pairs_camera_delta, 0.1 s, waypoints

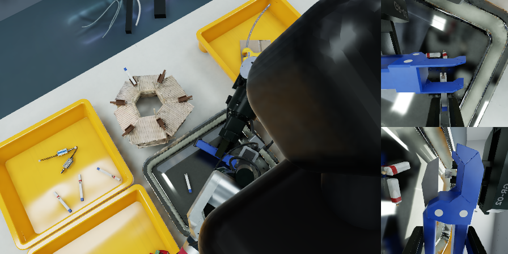R 84 77 862, -46 89 6, -17 -2 -99, 45. L 121 152 839, 17 5 98, 87 46 -17, 6. Camera 891, 0 -34 -94

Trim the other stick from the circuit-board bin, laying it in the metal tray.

R: position x=+0 y=+0 z=-1 rotation rx=+0.1 ry=+0.1 rz=+0.2 grip=-2 | L: position x=-15 y=+25 z=-4 rotation rx=-0.1 ry=-0.2 rz=+0.1 grip=-6
